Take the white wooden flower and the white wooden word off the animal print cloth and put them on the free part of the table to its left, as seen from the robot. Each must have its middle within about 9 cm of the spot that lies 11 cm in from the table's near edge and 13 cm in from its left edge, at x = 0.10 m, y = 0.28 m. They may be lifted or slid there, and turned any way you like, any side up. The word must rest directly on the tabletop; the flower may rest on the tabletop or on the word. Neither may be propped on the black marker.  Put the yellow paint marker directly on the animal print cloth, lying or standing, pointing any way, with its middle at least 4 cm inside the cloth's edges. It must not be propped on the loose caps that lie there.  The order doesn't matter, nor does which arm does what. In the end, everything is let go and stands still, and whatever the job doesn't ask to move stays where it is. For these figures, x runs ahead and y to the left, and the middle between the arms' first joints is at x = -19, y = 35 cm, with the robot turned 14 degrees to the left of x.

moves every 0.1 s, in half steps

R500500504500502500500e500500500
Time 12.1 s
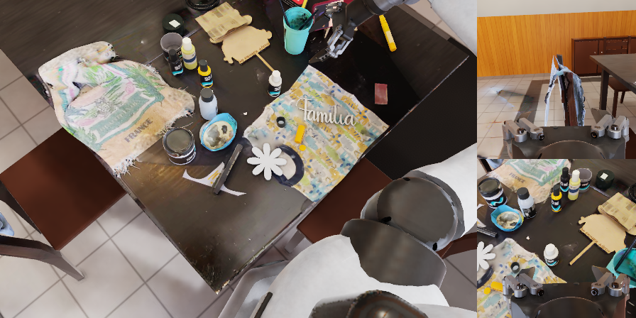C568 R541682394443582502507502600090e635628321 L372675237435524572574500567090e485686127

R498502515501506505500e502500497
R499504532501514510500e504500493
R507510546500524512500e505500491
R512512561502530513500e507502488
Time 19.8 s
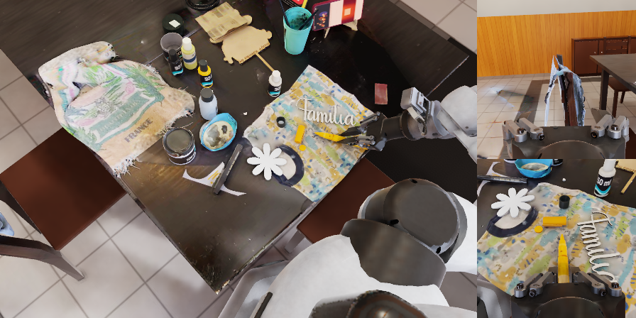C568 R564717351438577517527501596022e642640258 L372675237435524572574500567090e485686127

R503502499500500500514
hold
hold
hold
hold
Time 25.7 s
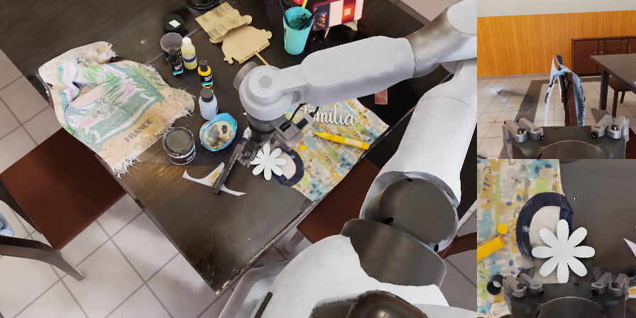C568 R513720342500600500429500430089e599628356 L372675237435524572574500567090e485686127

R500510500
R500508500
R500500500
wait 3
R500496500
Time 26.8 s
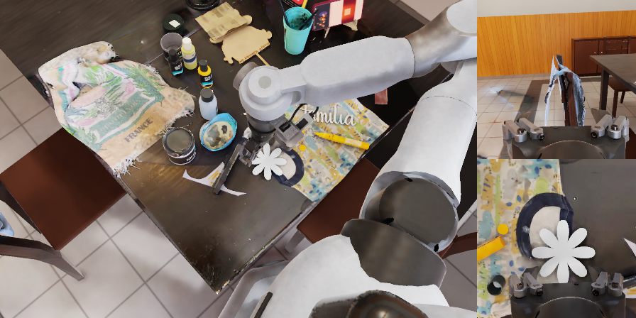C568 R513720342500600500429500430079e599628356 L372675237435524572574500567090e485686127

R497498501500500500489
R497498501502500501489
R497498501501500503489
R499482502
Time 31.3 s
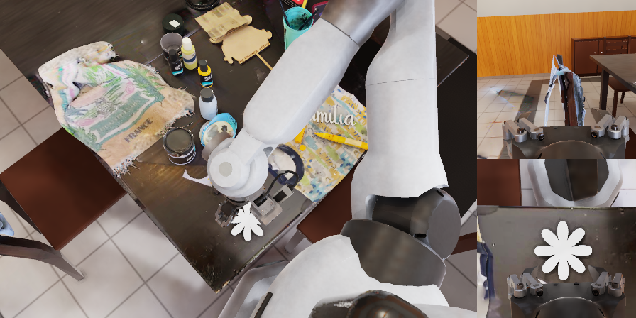C568 R501714304500600500428501431078e551589356 L372675237435524572574500567090e485686127

R497480501499498502493
R497492501
hold
hold
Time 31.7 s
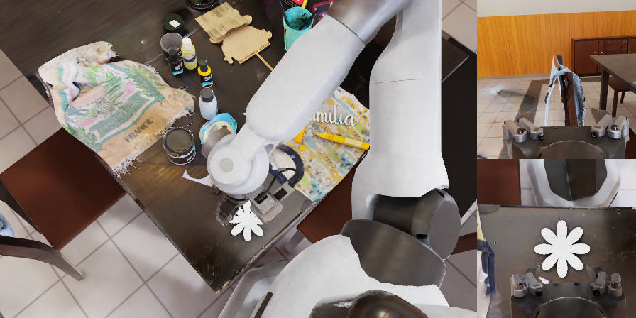C568 R500713304500600500428500430074e553588356 L372675237435524572574500567090e485686127

hold
R501500503501502498500e498496499
R506502509499510497500e502492497
R514504520500520496500e510486492
R518506532500528493500e516480489
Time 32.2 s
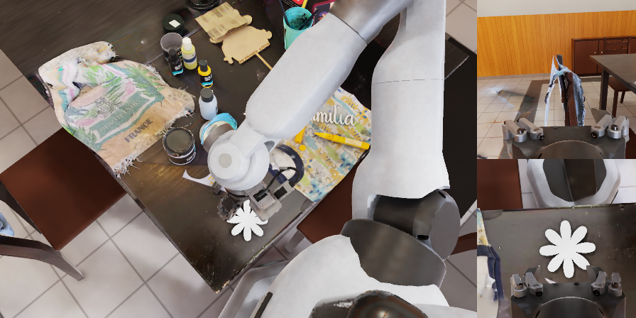C568 R503713307503600499422502438074e555586355 L372675237435524572574500567090e485686127

R522506541500538493500e521474485
R526506553502546492500e528470482
R531504561502552492500e531468479
R531502568501560494500e539464474
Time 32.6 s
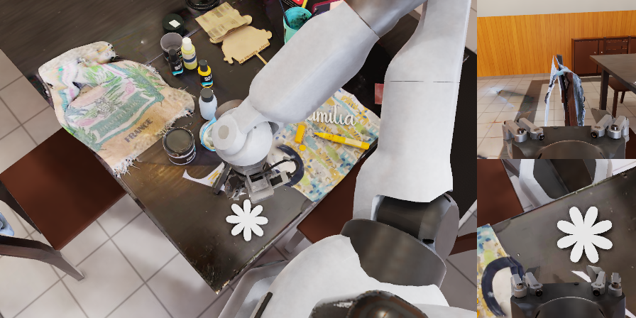C568 R509715317508600497405507468074e560580351 L372675237435524572574500567090e485686127

R534500579503568495500e543464472
R538498588505574496500e546466470
R542496593508576498500e550468467
R547494596509578501500e553470467
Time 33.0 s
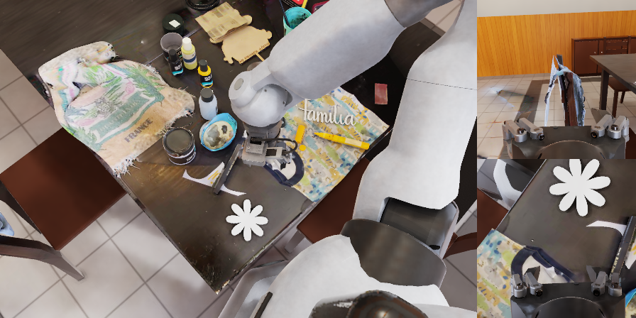C568 R518714333508600495403509522074e570573345 L372675237435524572574500567090e485686127

R553492598508580502500e555472463
R563490601508582502500e558476463
R569490598511582502500e558482463
R578490592511580502500e557486464
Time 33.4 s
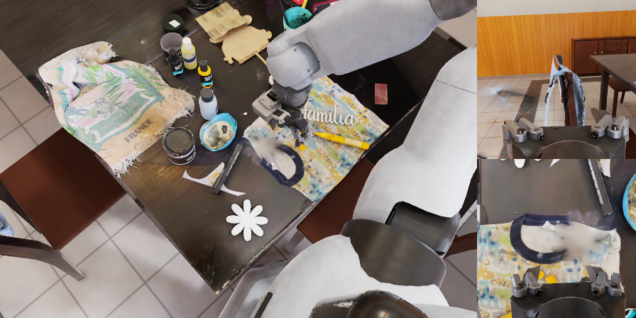C568 R531713352504600497433505574074e582569337 L372675237435524572574500567090e485686127

R582490580508576502500e555490463
R586492573507574504500e554494465
R586496562505568503500e550498467
R587498550504562500500e545500471
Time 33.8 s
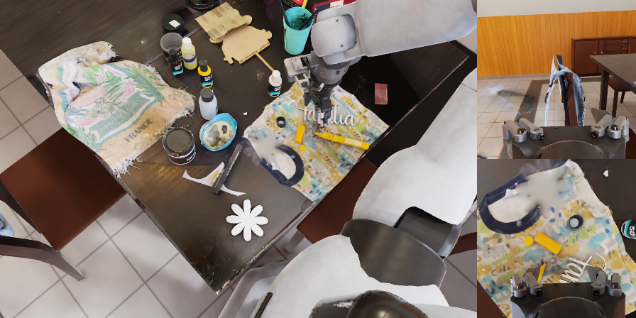C568 R549712364501600499478501598074e592568331 L372675237435524572574500567090e485686127

R578500538503554502500e540502473
R568502527502546501500e535504477
R559502519502536501500e528504482
R541502513502526501500e520502486
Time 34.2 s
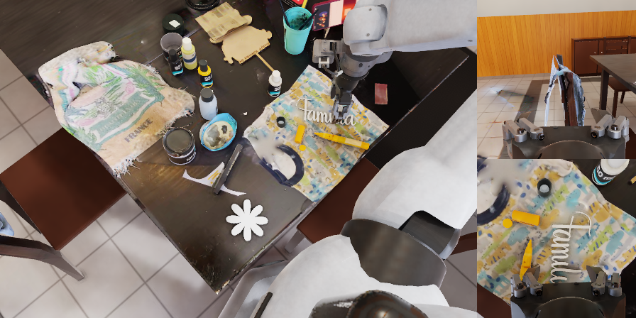C568 R561712369500600500509500600074e599569327 L372675237435524572574500567090e485686127

R525500508500516500500e511502493
R510498506500506500500e504500498
hold
hold
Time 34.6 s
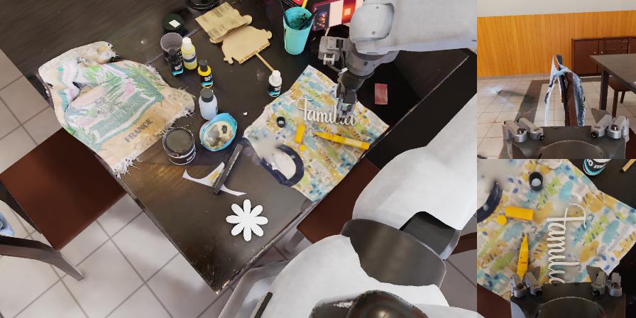C568 R564712369500600500513500599074e600569326 L372675237435524572574500567090e485686127

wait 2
R499502502
R499506502
R499510502e470490510
R501512503e462486512
R504510505
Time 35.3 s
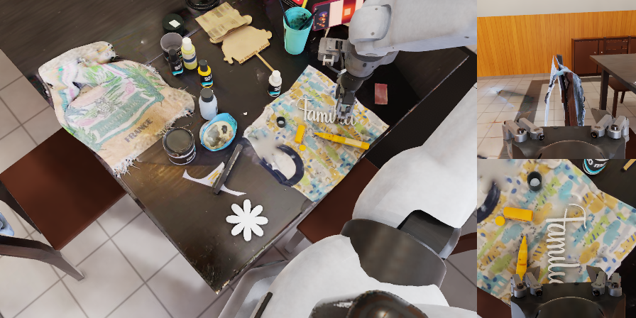C568 R564714370500600499514501599074e596567328 L372675237435524572574500567090e485686127

R501508503
R496510502
R497510501e474494512
R499510502500498500500e469492512
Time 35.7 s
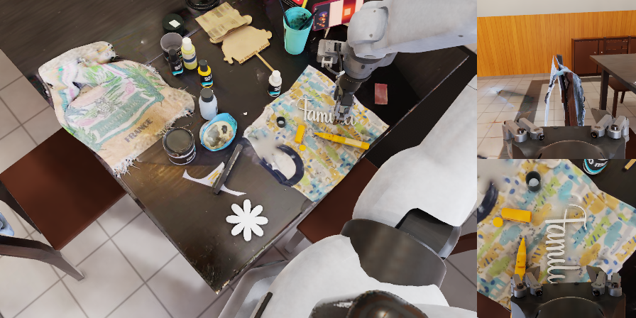C568 R563716370499600499513501599074e594567329 L372675237435524572574500567090e485686127

R503510502
R501510503
R499510502
R498508503
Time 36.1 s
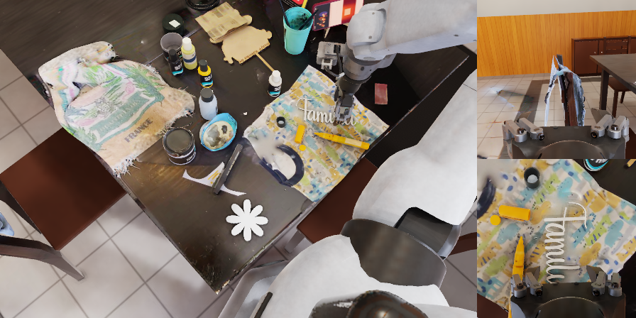C568 R563718370500600499513501599074e592568331 L372675237435524572574500567090e485686127

R499510502e483498508
R499510502e480498509
R502506501
R499506502
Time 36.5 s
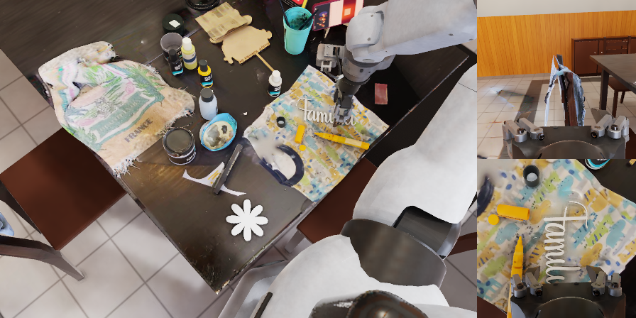C568 R564719370500600499513501599074e590568332 L372675237435524572574500567090e485686127

R497508501
R497506501
R500500500
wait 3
R500498500
R500494500
R500494500500500500469
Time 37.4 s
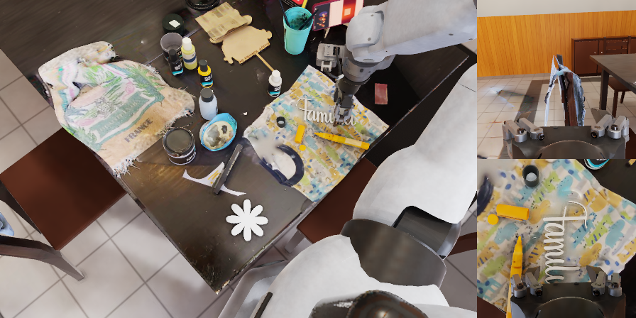C568 R564719370500600500513500599069e590568332 L372675237435524572574500567090e485686127

R500496500500500500469
R498498499500500500479
R498500499500500500489
R498500499500500500489
R500500500500500500489
R500484500
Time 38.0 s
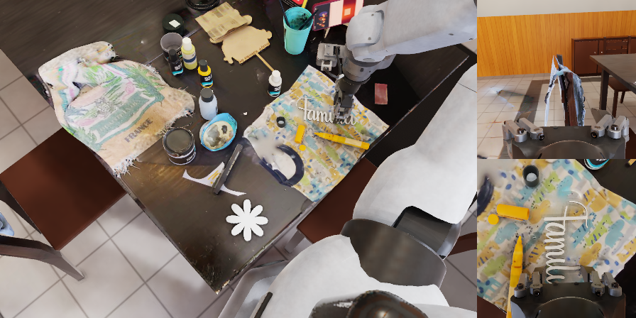C568 R564718370500600499513501599055e590567331 L372675237435524572574500567090e485686127

R500468500
R499464502
R498468499
R498482499
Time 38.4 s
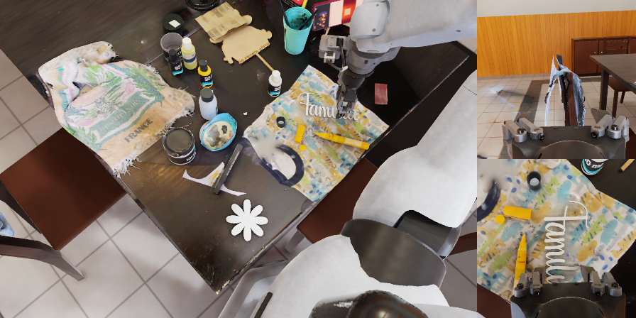C568 R564712370500600500513500599055e589563327 L372675237435524572574500567090e485686127

R497496501
hold
hold
R494498499500498500490e498500499
R484494504503492499490e491496499
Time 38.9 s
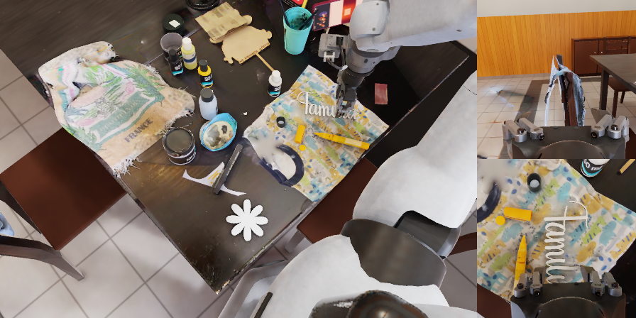C568 R563711371500600500512500599055e588563327 L372675237435524572574500567090e485686127

R467488508504482498490e481492500
R451482512507472497490e471488501
R433478511507462497490e462486500
R419476507508454495490e452484501
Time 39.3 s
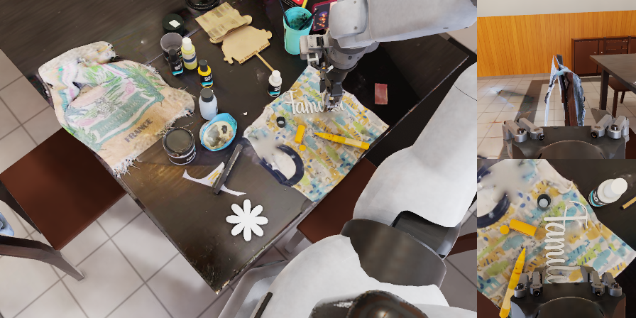C568 R552707373502600505489495599055e582560327 L372675237435524572574500567090e485686127

R404476500508448495490e445484502
R392480486506442494490e438484502
R383484473506436494490e431486502
R377490456504432493490e425490504
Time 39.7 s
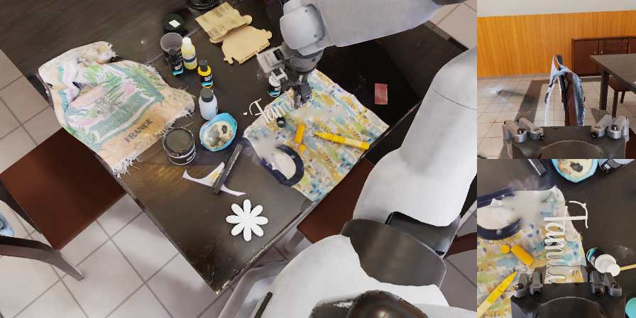C568 R529703371502599511448492585055e569558328 L372675237435524572574500567090e485686127

R376498439503428490490e421494506
R376506420501426491490e419500507
R380514401498424492490e417504506
R390520389496424491490e415508505
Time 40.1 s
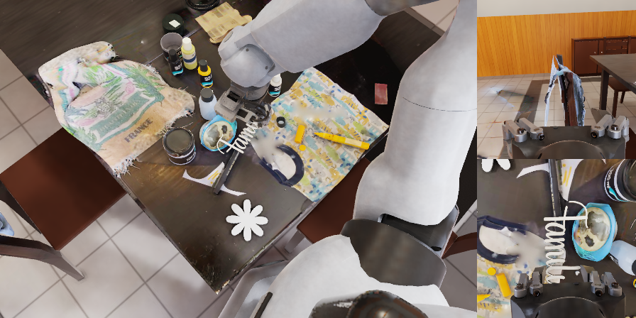C568 R507704358502599514414494551055e555557329 L372675237435524572574500567090e485686127

R401524374494426491490e415514505
R416526365492428493490e421516503
R431526360491430495490e426520502
R445526359490434494490e431522502
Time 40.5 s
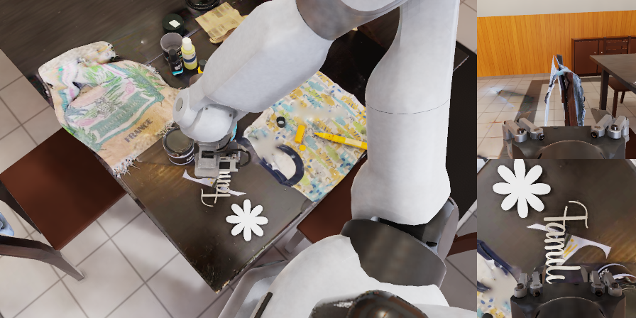C568 R487709328500600509400501495055e537561329 L372675237435524572574500567090e485686127

R457522366490440497490e435524503
R468518375489448498490e443524501
R480514390490456497490e452522499
R488512411492464498490e461520499
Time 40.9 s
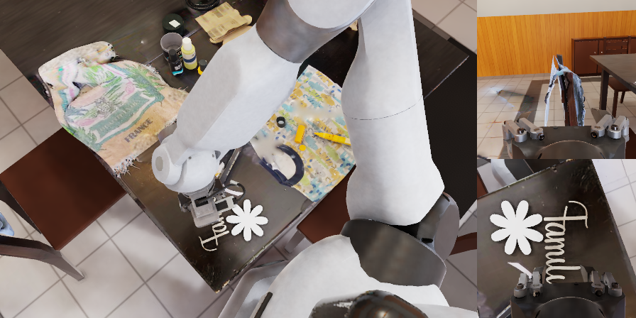C568 R480712305500600502408501461055e526565329 L372675237435524572574500567090e485686127

R492508432493472500490e472514500
R497504458497484501490e484508500
R499502483500494500490e493504500
R500502496
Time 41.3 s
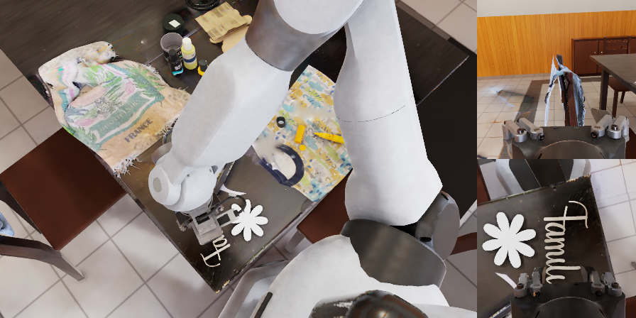C568 R480713298500600500412500452055e523567329 L372675237435524572574500567090e485686127

hold
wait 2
R500512500
R500524500
R500530500e484530523
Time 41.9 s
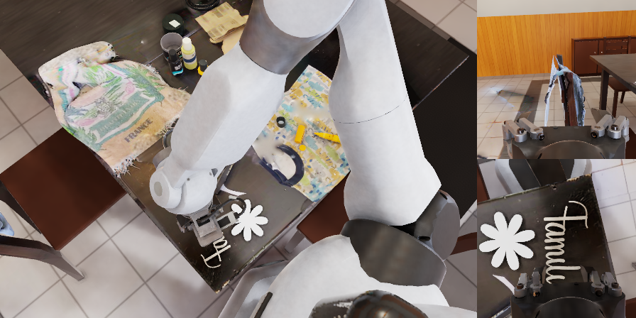C568 R479715297500600501413500451055e521568330 L372675237435524572574500567090e485686127

R502522501e493528526
R502512497
R498504499497500501514
R498502499499500502513
